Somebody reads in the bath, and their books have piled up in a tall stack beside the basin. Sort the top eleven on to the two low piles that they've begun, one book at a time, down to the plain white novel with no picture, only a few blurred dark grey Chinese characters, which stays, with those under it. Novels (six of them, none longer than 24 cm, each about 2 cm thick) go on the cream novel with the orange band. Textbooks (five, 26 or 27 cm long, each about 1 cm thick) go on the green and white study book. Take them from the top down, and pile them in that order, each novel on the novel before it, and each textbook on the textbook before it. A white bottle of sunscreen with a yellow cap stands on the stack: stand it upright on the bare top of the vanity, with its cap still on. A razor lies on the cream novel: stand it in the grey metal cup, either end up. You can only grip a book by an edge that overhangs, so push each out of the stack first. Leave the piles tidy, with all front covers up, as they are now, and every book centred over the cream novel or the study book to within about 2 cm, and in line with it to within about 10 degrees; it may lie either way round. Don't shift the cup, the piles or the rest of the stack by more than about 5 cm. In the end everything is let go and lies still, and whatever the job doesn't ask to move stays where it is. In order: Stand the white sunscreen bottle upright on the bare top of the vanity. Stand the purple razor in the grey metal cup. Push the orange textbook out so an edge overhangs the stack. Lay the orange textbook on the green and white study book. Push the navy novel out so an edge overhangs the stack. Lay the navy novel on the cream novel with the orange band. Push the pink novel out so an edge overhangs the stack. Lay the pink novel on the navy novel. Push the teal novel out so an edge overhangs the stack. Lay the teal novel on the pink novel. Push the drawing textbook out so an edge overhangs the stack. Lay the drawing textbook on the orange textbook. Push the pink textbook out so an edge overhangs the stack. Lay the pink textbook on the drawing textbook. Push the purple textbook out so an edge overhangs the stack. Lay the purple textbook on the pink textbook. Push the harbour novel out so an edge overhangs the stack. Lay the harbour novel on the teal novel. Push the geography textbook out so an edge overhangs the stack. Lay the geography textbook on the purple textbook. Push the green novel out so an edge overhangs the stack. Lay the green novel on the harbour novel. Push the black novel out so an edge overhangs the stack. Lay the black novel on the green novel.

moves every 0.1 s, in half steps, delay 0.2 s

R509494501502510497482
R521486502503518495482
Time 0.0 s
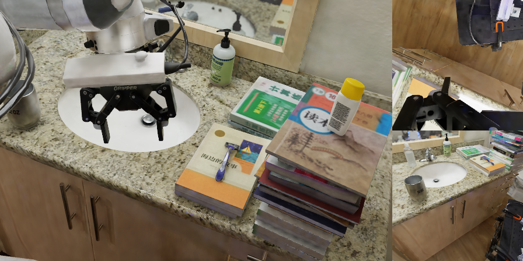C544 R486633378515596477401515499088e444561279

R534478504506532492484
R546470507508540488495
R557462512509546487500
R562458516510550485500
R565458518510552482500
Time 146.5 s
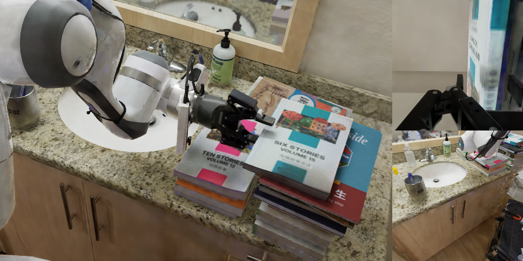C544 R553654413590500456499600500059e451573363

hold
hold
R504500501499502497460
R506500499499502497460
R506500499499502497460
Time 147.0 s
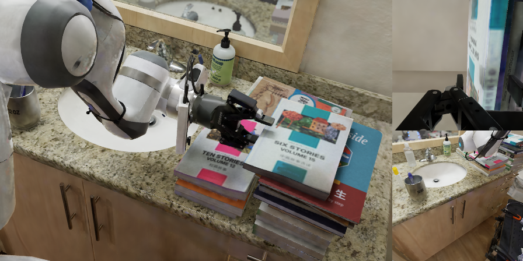C544 R553654413590501456499600500057e451573363

R504500501498500499460
R503500502498500499464
R501500503498500499474
R501500503498500499478
R501500503498500499478
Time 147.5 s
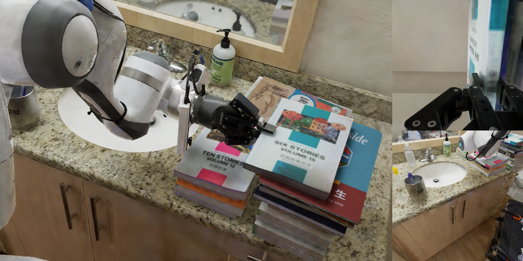C544 R553654412590500456500600500022e451573363

R497478505498500496478
R492454509496500495490
R465446522
R441440537498500499490
R430438539
R410422543501502503490
R400408544501504506490
R391398547502504508490
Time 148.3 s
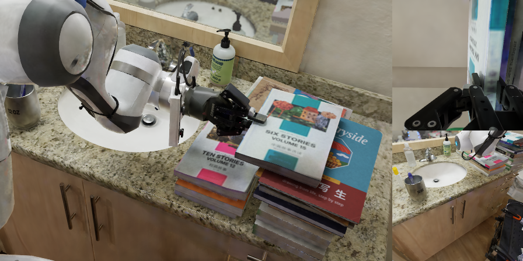C544 R546650419591500459500600500022e448572363

R388392547503504509490
R398434540503504509490
R413476533502504508490
R426512527500504507490
R439538522498506503490
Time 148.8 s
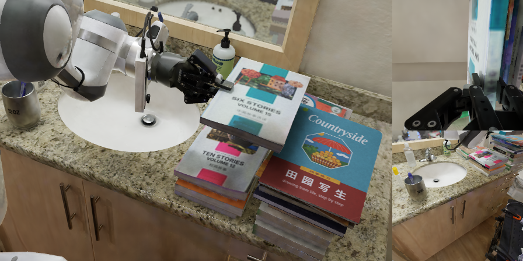C544 R527639430592507461494600504022e443570360

R447552522497506501490
R451560522498508499490
R457568521499508497490
R462572520501506498490
R470560516501506498490
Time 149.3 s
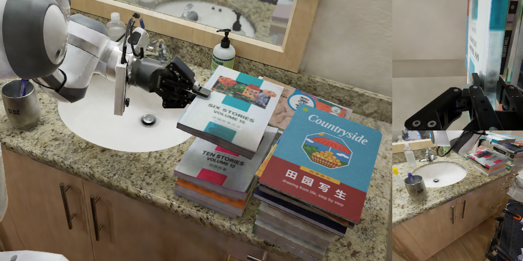C544 R517652434592510461490599503022e440574365

R486560510501506498490
R498554506502506497490
R505542503504506498490
R513536499503506499490
R517526497
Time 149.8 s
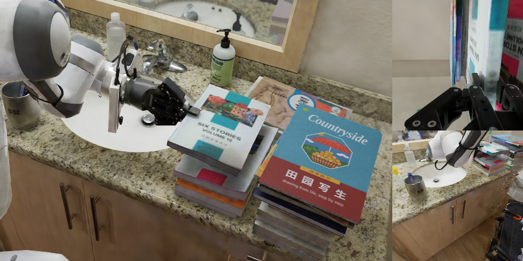C544 R515667435592510461490600502022e439581372

R521518495
R518512495
R518506495
R517500497
R517496497
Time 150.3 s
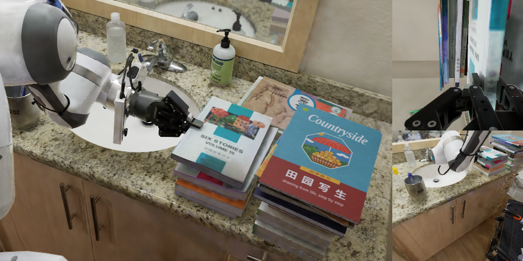C544 R518674434591510460490599502022e440584375

R517496497
R517494497
R514492497
R510492500
R509490501
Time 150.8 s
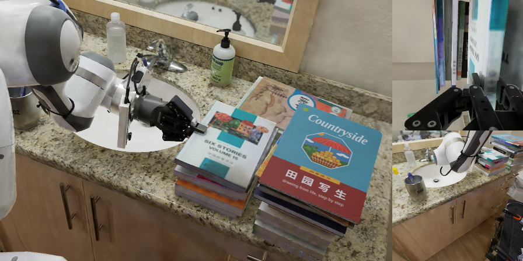C544 R520676433591511459490599503022e441585376

R507490500
R507490500
R507490500
R506490502
R502490501
R498490503
R496492502
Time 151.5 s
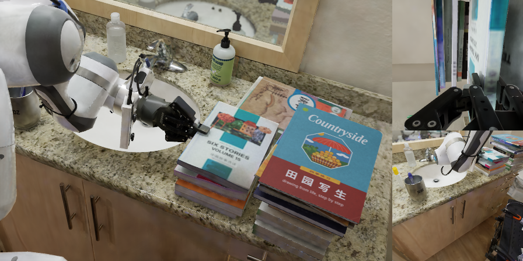C544 R521675432591511459490599504022e441585376

R494494501
R496496499
R496496499
R497498498
R498498496
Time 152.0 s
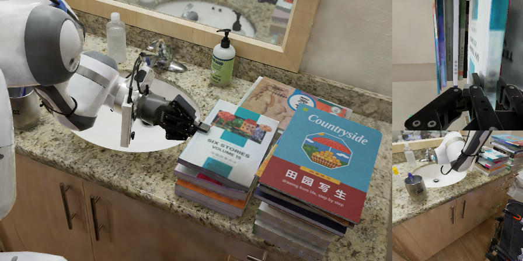C544 R521675433591510459490599504022e441585376

R499498497
R499498497
hold
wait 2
R502486497502500504538
R508474496505500511538
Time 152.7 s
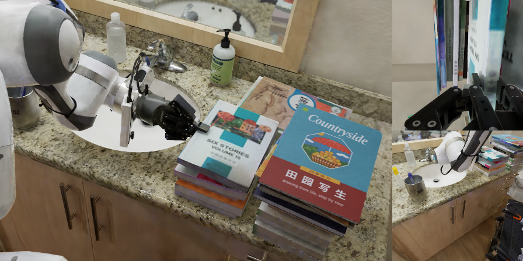C544 R521675433591510459490599503022e441585376

R508474496511500522538
R506480495515498535528
R503496495522498546519
R500510493525496556509
R491516492527494557500
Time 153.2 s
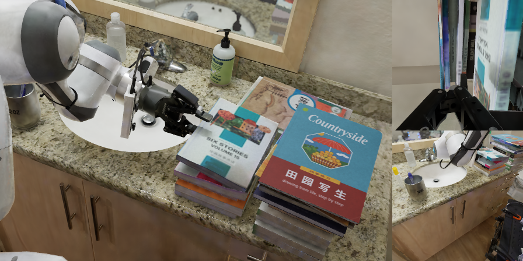C544 R522670434588520458481598508060e443580372

R482518495526494554500
R455514506525494546500
R431510516522494539500
R438472521525496538500
R458436520528500541500
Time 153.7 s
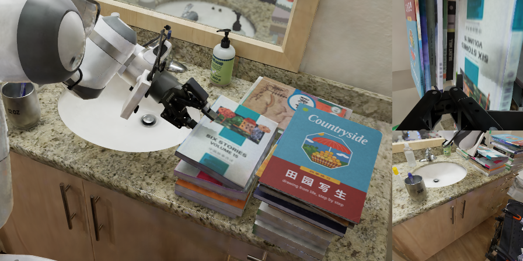C544 R520670434578549461456587520060e447571361

R509430508530504535500
R551438503532508527500
R579460498530510520500
R568488500524508514500
R567498504523508513500
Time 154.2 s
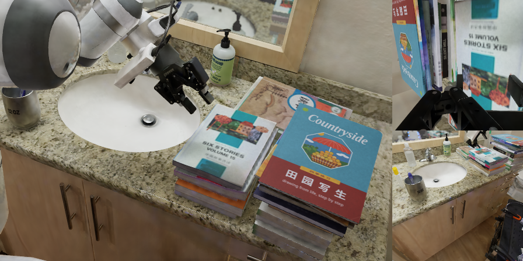C544 R521656435567566466443575534060e449565352

R568498507524510511500
R576490508528512512500
R565490511525510510500
R571488509525510510500
R574488509527510511500
